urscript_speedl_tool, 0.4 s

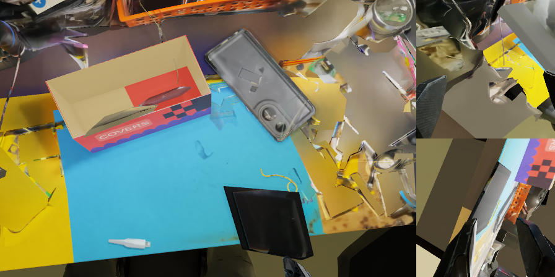R 191 814 -37, -43 39 81, -37 -90 24, 34. L -348 592 26, 40 59 70, 88 -4 -47, 82. Camera 846, 9 98 17, 100 -9 0

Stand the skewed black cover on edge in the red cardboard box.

speedl(in_tool([-0.001, -0.016, -0.004, -0.03, -0.19, 0.22]), a=5) # right
rq_move(150) # right
speedl(in_tool([0.000, 0.000, 0.000, 0.00, 0.00, 0.00]), a=5) # left
rq_move(0) # left
